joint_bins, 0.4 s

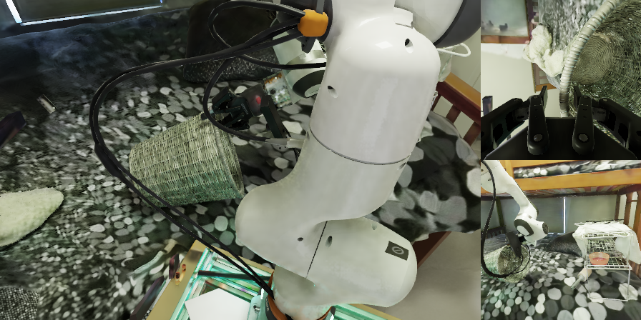R joints -2 8 23 -138 64 105 -56, 306 352 278, -51 77 -39, 21 -32 -92, 41. Camera -262 7 857, 61 27 -74, 41 -91 0

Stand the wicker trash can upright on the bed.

129 128 126 128 128 128 128 1
